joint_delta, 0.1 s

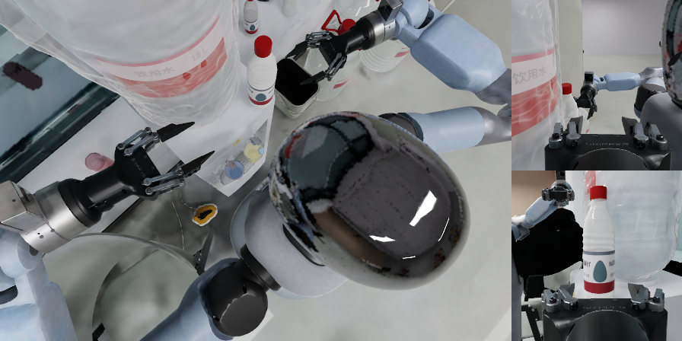R joints -144 33 112 122 81 1 -73, 257 -232 902, 31 95 -8, 95 -31 0, 77. L joints 117 8 -126 -120 -98 37 64, 224 60 1073, -15 -95 -27, -99 16 0, 57. Camera 75 80 1467, 13 -12 -98, -70 -71 0

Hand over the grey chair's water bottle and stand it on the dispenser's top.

done
